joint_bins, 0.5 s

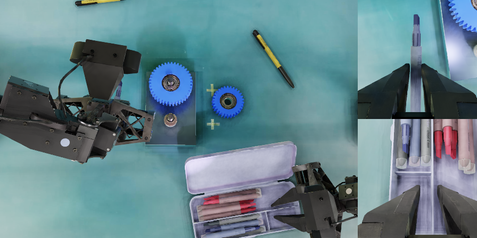R joints 49 4 63 62 -28 -29, -173 -204 16, -13 67 -73, 98 19 -1, 16. L joints -13 5 18 25 70 -103, -3 103 127, 40 -6 -91, -17 -99 -1, 10. Camera -160 5 804, 21 -2 -98, 0 -100 2

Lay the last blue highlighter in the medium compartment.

128 128 128 128 128 128 64 112 154 89 127 127 161 0
